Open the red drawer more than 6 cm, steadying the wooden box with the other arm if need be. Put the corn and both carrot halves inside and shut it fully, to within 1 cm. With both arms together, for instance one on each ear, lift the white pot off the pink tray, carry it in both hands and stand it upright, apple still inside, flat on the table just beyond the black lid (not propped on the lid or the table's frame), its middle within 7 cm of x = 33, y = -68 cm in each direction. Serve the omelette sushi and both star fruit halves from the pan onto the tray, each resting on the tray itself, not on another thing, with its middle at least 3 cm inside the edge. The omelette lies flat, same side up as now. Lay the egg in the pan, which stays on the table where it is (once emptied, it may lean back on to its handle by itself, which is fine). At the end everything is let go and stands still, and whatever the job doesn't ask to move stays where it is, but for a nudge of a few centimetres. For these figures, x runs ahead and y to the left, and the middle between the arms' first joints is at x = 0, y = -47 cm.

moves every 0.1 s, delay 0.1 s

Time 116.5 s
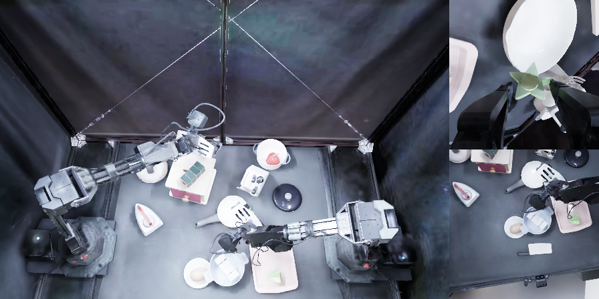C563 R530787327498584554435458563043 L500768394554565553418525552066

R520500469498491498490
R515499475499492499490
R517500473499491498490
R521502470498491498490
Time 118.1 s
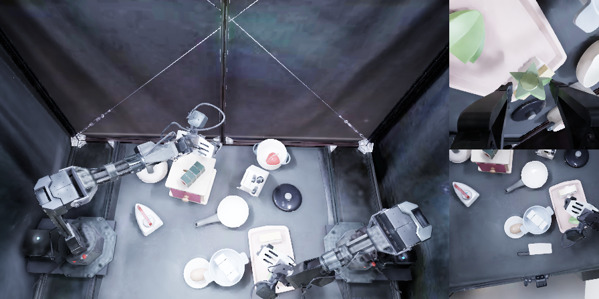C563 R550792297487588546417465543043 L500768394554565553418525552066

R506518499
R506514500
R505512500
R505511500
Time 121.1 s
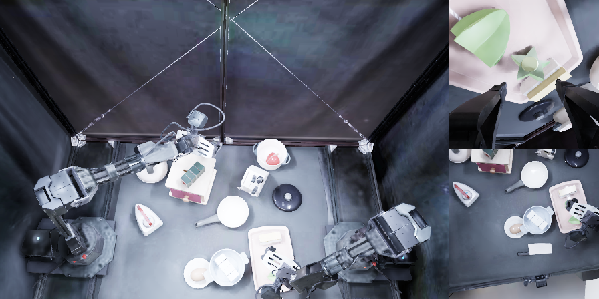C563 R554792295489587547416467542057 L500768394554565553418525552066

R469474485491509501500
R474485491493509501500
R471489494492510501500
R464490491491511500500
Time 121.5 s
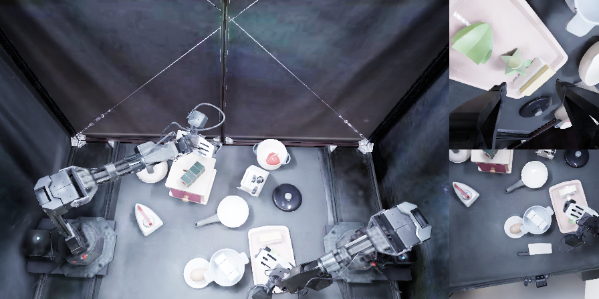C563 R546786292494591541420471553057 L500768394554565553418525552066

R470491493493509501500
R469492495493510500500
R463492491491511500500
R470493494493509501500
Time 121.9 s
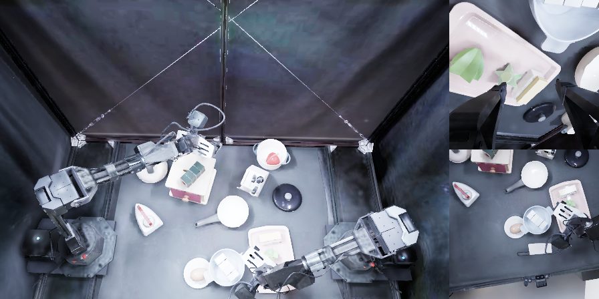C563 R535784290501595533427478565057 L500768394554565553418525552066

R468493495492510501500
R463492492490511501500
R470492494492509501500
R468493495492510501500
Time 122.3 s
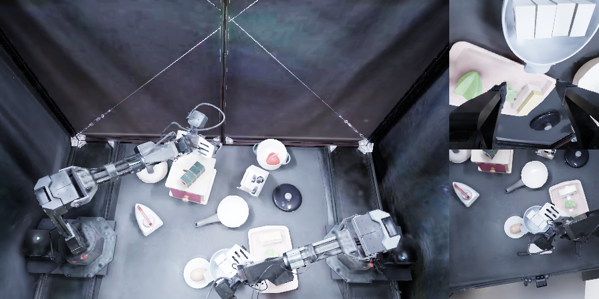C563 R525784289505597524435485575057 L500768394554565553418525552066

R462492493491511501500
R469493493493508501500
R467493495492509502500
R461493493491512502500
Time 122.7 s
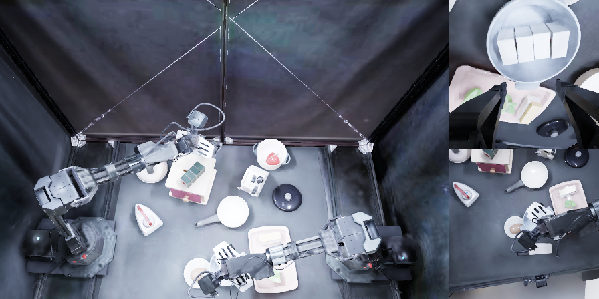C563 R515783287509598515443493582057 L500768394554565553418525552066

R470493495493509502500
R469494495492510501500
R462493493490512502500
R470493495493509502500
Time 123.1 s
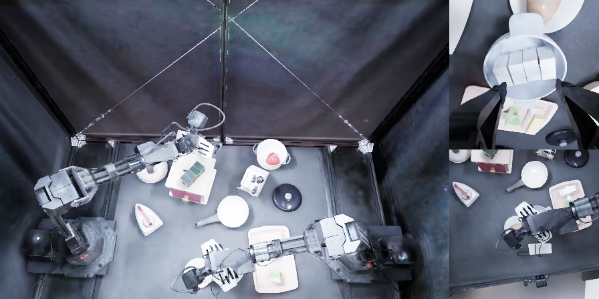C563 R504784286512599504454502589057 L500768394554565553419525552066

R472495496493509502500
R472497494493509502500
R471497494493509502500
R478494496495506502500
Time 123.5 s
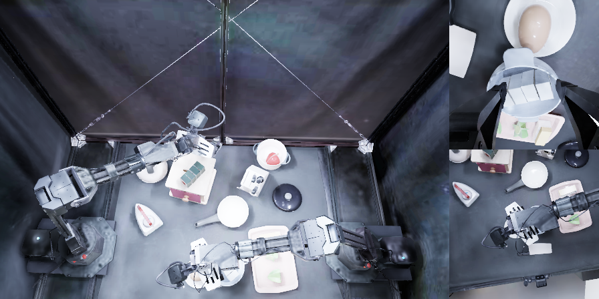C563 R496786285513599496464509593057 L500768394554565553419525552066

R481494498496504503500
R483494497496504503500
R484494497497503503500
R485493498498503504500
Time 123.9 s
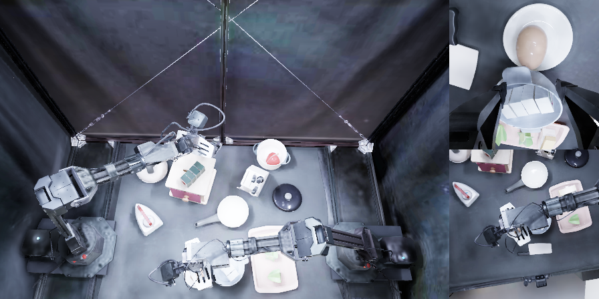C563 R492788284514599492468512594057 L500768394554565553419525552066

R486491498498503504500
R487492498498503503500
R487491498498502503500
R488490498498502504500
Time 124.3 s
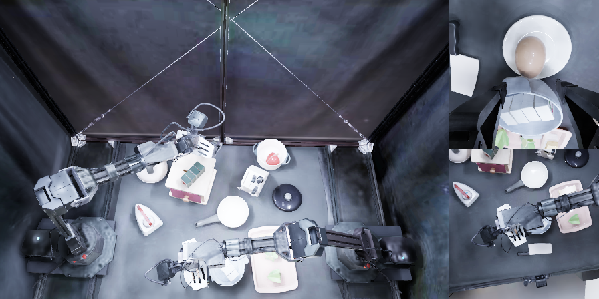C563 R489790284514599490471514595057 L500768394554565553419525552066

R489490499498502504500
R491488499498502504500
R492489499499501504500
R494488499499501503500
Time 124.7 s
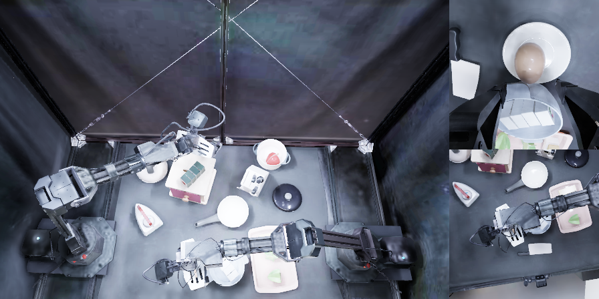C563 R488790284514598489472514595057 L500768394554565553418525552066

R494488499499500503500
R494488500499500503500
R493487500499501504500
R495489500499501503500
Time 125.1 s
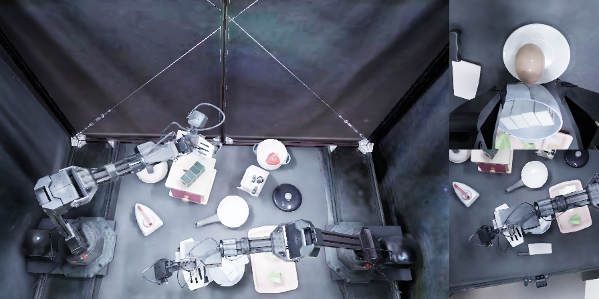C563 R487790284513599489472515595057 L500768394554565553418525552066

R497492500
R498493500
R499493499
R499494500
R499494500
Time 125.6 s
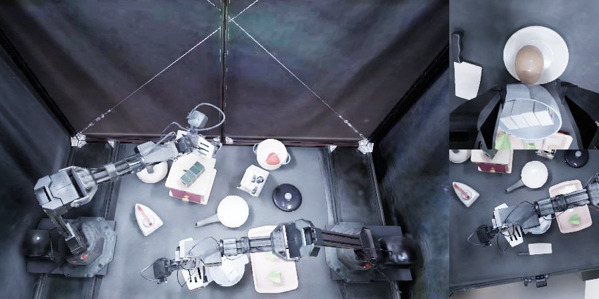C563 R486788284512599488472515595057 L500768394554565553418525552066

R499496499
hold
hold
hold
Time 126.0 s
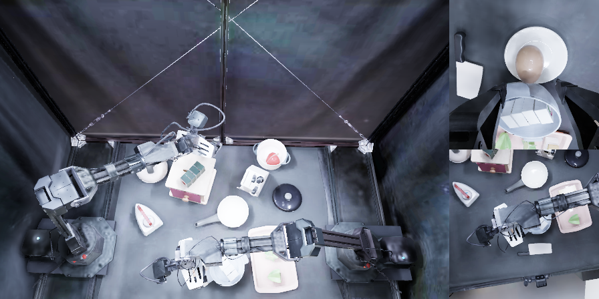C563 R486787284511599488472515595057 L500768394554565553418525552066

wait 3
R501509499
R501518499
R502524499
R503525498
R503519499
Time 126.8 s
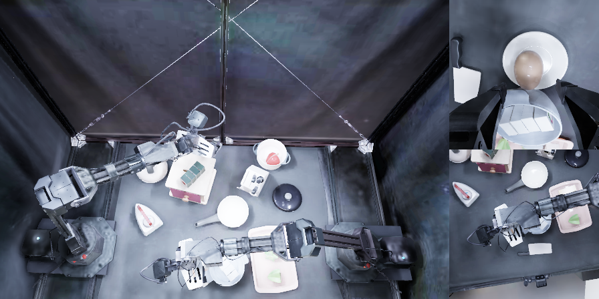C563 R485791284509599488473514595057 L500768394554565553418525552066

R504519498
R505520498
R505522498
R505520498
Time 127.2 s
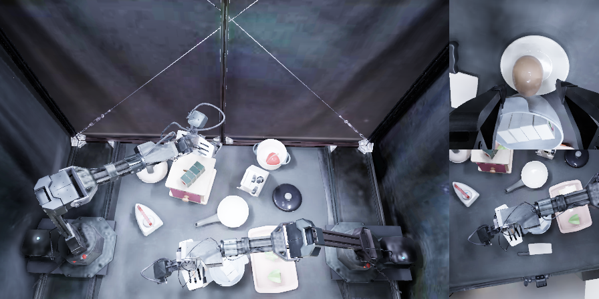C563 R485794284508599488473514595057 L500768394554565553418525552066

R505518497500499497500
R506520497500498497500
R506522497500498497500
R507523497501498497500
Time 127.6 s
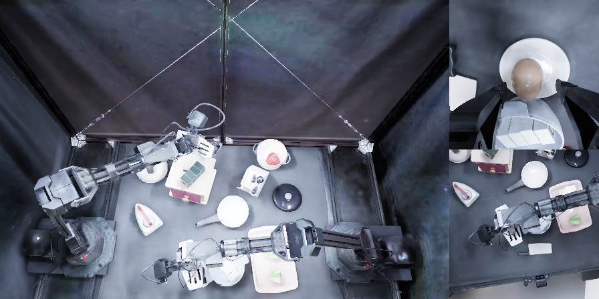C563 R485795284507599487473514595057 L500768394554565553418525552066

R507523497501499496500
R507519497500499496500
R507518496500499496500
R506516496500499497500
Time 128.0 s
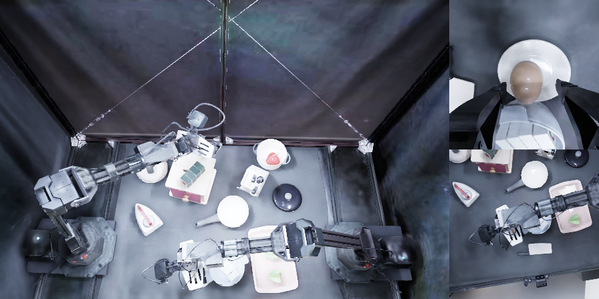C563 R485797284507599488473514595057 L500768394554565553418525552066

R507517496500498496500
R506516497500498496500
R507516497501498496500
R505512497500499498460
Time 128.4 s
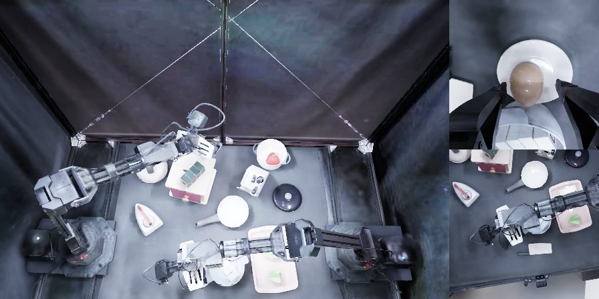C563 R486799283509599488473514595057 L500768394554565553418525552066

R503507497500499499460
R502504499500499499460
R501504499500500499460
R501504499500500499460
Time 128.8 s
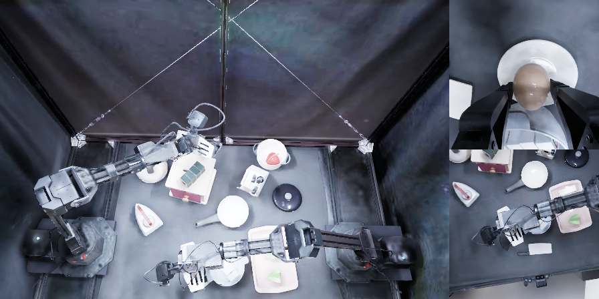C563 R486800283510599488472514595041 L500768394554565553418525552066

R501503500500500499460
R500502499
R501503499
R500502500
R501502499
R500502500
R500502499
R501503499
R501503499
R501503500
R496499500500500502490
R490495498500500505490
R483492498500500509490
R476488499500500512490
R475481502500500513490
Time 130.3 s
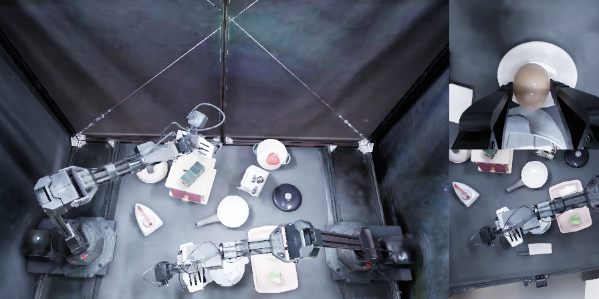C563 R483800282504599488471513595041 L500768394554565553419525552066

R475473504500500512490
R480463514499500511490
R485455523499501510490
R495454533499501507490
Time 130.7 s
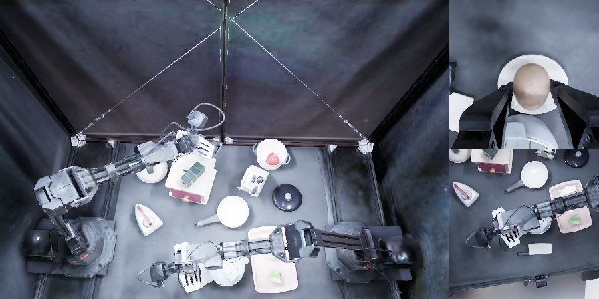C563 R479795283497599487468511594041 L500768394554565553419525552066

R503455540500501505490
R513464540500500503490
R520472538499499500490
R515481527
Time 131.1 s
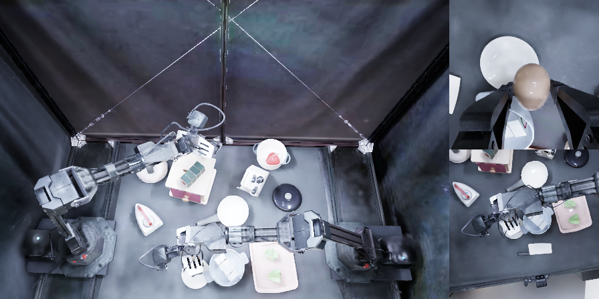C563 R483786295496599487466511593041 L500768394554565553419525552066

R516483527499499500490
R520484530500498499490
R516484523
R517485527499500500490
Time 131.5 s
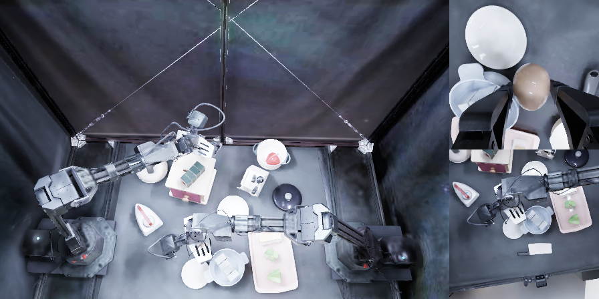C563 R489785303500599486464513592041 L500768394554565553418525552066

R521486530499498499490
R516487525
R518488528500500499490
R522488530500499499490
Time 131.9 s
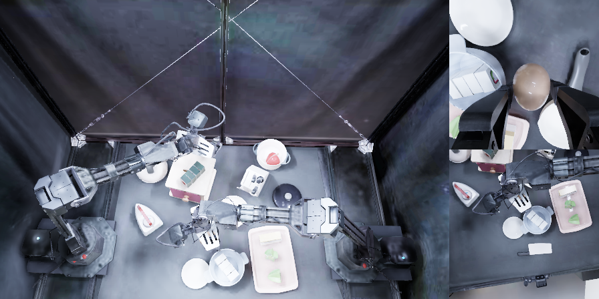C563 R496784311504599485461515591041 L500768394554565553418525552066

R517489524
R518489527500499499490
R522490530500498498490
R518491524
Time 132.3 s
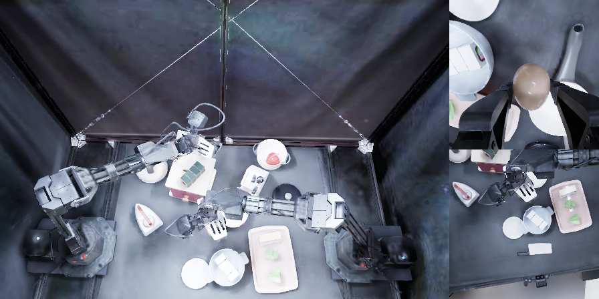C563 R503784318508598484458518589041 L500768394554565553418525552066

R519492528500500499490
R523494530500498499490
R518494524
R519495527500500499490
